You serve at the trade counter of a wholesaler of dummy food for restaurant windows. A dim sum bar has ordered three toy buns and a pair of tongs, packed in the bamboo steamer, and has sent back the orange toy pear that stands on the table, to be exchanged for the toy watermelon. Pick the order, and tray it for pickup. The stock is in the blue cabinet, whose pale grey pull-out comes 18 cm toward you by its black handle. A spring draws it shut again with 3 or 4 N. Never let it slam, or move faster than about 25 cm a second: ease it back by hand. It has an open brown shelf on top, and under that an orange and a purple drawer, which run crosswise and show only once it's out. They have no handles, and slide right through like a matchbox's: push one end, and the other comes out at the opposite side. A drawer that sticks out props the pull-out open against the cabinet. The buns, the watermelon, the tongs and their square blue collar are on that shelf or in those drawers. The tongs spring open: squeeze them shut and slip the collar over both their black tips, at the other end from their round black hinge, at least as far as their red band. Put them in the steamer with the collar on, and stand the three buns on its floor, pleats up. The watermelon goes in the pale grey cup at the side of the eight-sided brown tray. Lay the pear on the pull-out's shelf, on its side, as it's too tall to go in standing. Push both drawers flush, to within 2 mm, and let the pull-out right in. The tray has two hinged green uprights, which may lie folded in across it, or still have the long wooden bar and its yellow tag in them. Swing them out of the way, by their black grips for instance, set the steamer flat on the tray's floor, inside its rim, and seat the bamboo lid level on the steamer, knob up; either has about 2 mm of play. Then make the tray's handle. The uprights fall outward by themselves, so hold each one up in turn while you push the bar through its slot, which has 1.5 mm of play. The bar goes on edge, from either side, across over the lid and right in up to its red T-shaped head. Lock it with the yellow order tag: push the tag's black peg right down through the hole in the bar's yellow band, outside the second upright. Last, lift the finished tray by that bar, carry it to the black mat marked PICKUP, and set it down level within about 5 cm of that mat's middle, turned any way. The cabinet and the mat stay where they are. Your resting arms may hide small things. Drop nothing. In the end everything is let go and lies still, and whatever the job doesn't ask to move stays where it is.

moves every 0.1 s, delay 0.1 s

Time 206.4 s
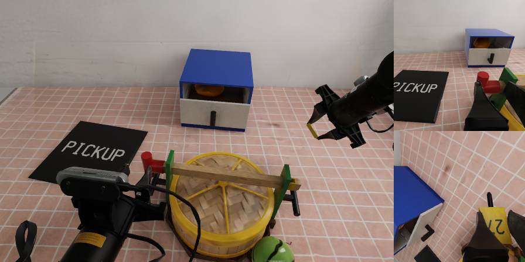C542 R574592356484589542537545419035 L476583319515516597599500484035

R481493462487512520490
R481493462487512520490
R481493463487512519490
R480493463486511519490
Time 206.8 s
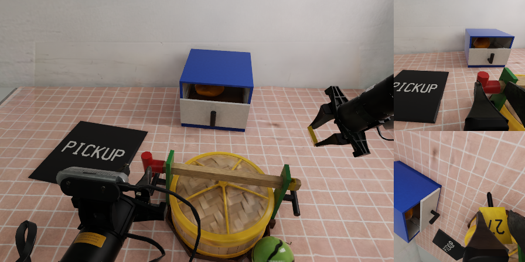C542 R568587344470588536517542411035 L476583319515516597599500484035

R480492463485511520490
R480492463485510520490
R480492462485510520490
R479492462485509520490
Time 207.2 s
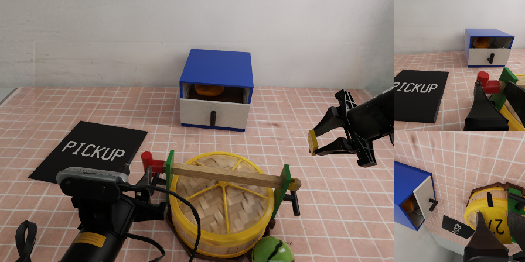C542 R562582334455585529498532405035 L476583319515516597599500484035

R480492464485509519490
R486496474488506514490
R487497478489505512490
R489498480489504511490
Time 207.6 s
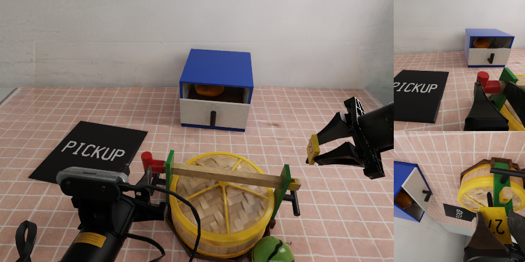C542 R557578325443578525485520403035 L476583319515516597599500484035

R489498480489504511490
R490498481490504510490
R493501486492503507490
R492505491493500505490
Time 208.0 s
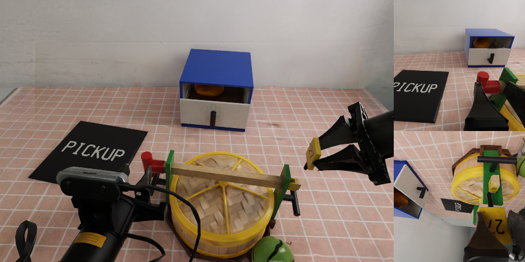C542 R554576320437574523479512403035 L476583319515516597599500484035

R492508495493499504490
R490510497493498504490
R489512497492497504490
R489513497492497503490
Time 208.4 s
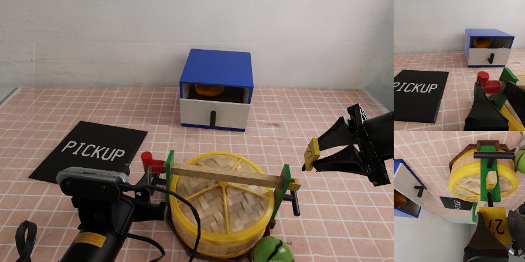C542 R553576319435573521479509403035 L476583319515516597599500484035

R490512497492497503490
R492510497493498502490
R494508497494498502490
R495506497495499502490
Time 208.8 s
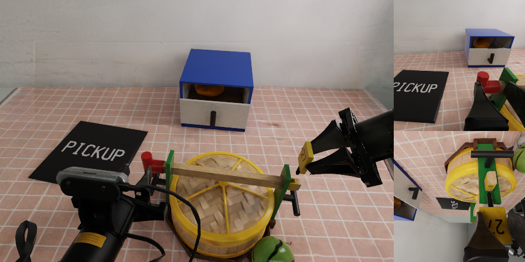C542 R551578319433572517480505402035 L476583319515516597599500484035

R496506498496499502490
R496505498496499502490
R496505498496499501490
R497505498496499501490
